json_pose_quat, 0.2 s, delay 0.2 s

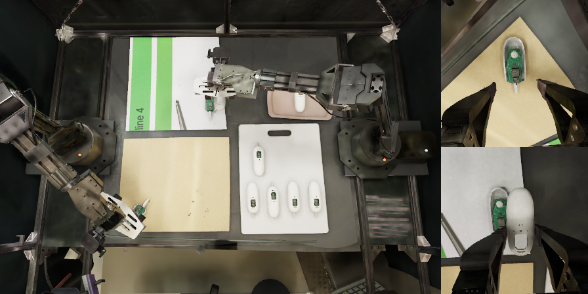R 159 19 73, 17 1 -99, -1 -100 -1, 36. L -213 282 67, 0 0 -100, 60 80 0, 56. Camera -218 16 986, 22 0 -98, 0 -100 0
{"right": {"position": [0.159, 0.019, 0.073], "rotation": [0.006, -0.996, 0.004, -0.084], "gripper": 0.036}, "left": {"position": [-0.213, 0.282, 0.067], "rotation": [0.001, -0.319, -0.948, 0.000], "gripper": 0.056}}

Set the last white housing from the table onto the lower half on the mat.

{"right": {"position": [0.156, 0.053, 0.048], "rotation": [0.003, -0.996, -0.002, -0.086], "gripper": 0.031}, "left": {"position": [-0.213, 0.283, 0.067]}}
